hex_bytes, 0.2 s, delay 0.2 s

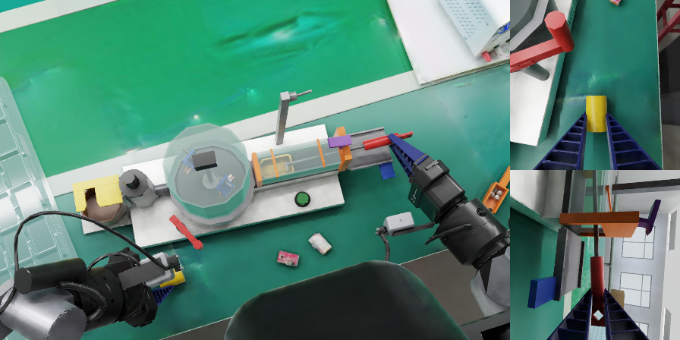R 231 1021 286, -61 21 76, -13 -98 17, 16. L -151 1094 60, 55 81 22, 38 0 -93, 26. Camera 1119, 0 97 23, 100 0 0

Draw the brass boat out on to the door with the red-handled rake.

7247EA79B800800800FFF86B8327BC8157EE3E7FFF
